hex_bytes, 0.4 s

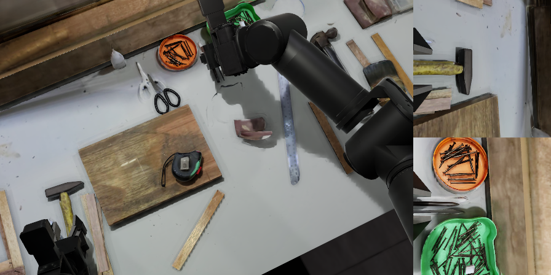R 19 907 470, -15 90 41, 94 0 35, 24. L -304 914 62, -23 71 67, 95 0 32, 38. Camera 968, 0 96 28, 100 0 0

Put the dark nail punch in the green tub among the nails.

7BE7D78588037F9808C5E800800800800800800A5A
